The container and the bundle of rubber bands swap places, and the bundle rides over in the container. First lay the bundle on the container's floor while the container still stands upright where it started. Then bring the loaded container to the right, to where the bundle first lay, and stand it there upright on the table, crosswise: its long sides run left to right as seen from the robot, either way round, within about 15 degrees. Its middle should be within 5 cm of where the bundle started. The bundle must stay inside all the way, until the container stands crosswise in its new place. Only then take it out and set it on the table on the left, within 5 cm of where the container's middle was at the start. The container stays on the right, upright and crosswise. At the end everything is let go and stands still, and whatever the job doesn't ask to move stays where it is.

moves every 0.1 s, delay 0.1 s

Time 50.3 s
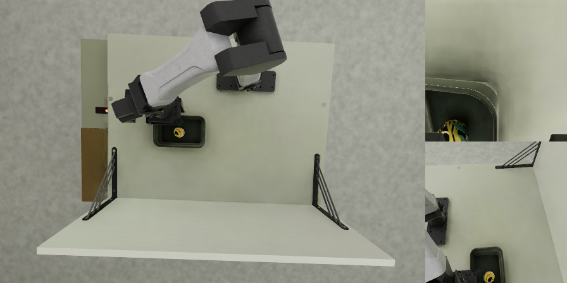C595 R480675256500598481503519598032

R500485505
R499466508
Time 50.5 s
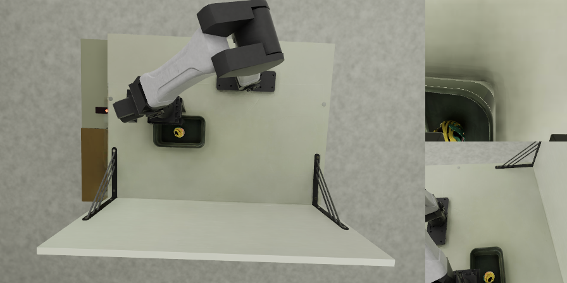C595 R480676256502598482503518598032

R498451500507500501525
R495440489511499503525
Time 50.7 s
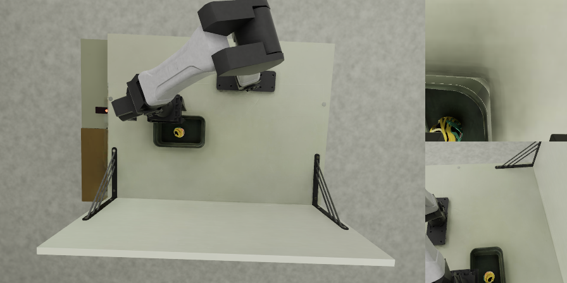C595 R480673257503598483505517598037

R497454480512499502514
R504473481511500500500
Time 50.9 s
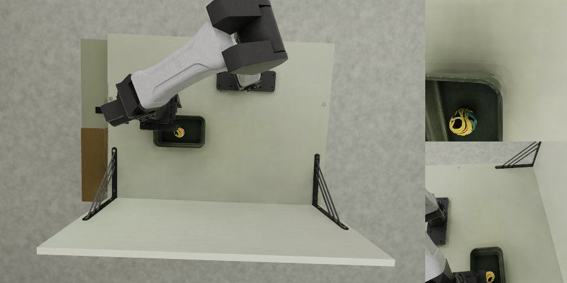C595 R477664254500599486503514599058

R509490489511502497500
R508498493511503495500
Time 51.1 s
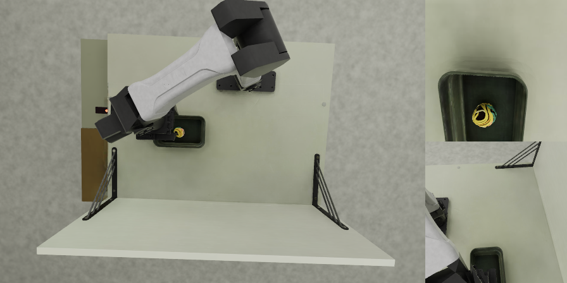C595 R477660250499599489501511599056

R503497493509502498500
R499494494506501500500
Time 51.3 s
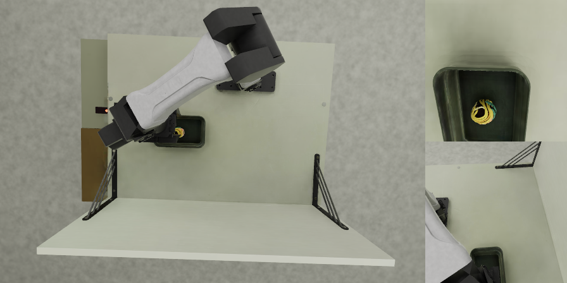C595 R479661249502600494503506600056

R499493494504501501500
R498493494504501501500
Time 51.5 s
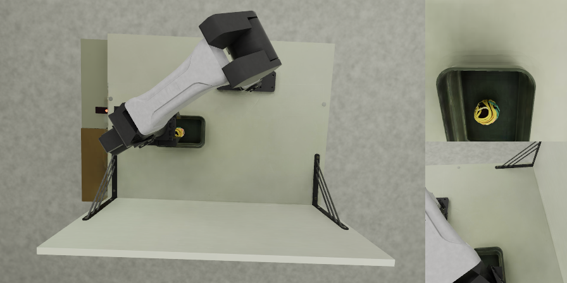C595 R479661247503600496504504600056

R498494492504500501500
R498495491504499501500
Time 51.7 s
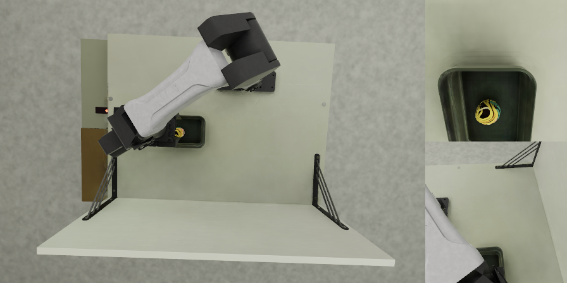C595 R478661246503600497504502600056

R499495493504499501500
R499495496503500501500
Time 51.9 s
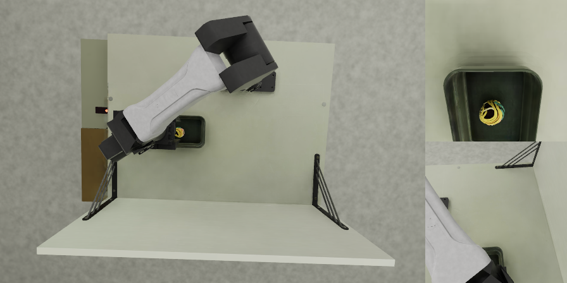C595 R478661245503600499504501600056

R499494499
R498494500
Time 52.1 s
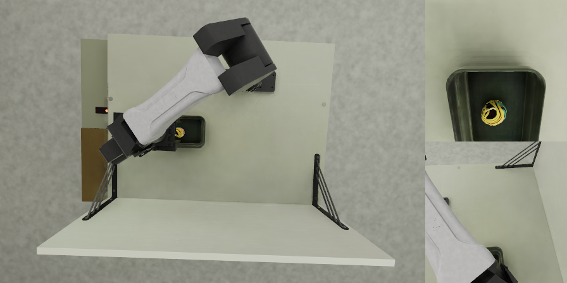C595 R478661244503600499504501600056

R498494499
R498494499
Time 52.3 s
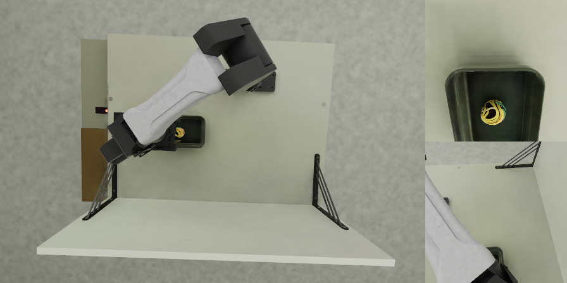C595 R478661244503600500505500600056

R499495499
R500497500
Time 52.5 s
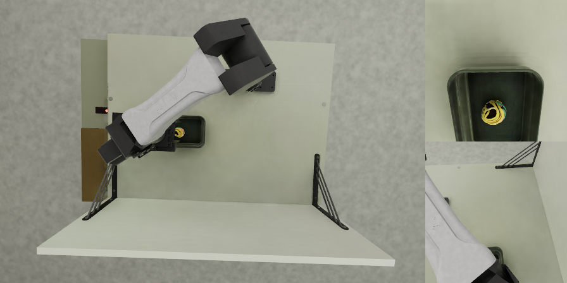C595 R478660244502600500504500600056

hold
hold
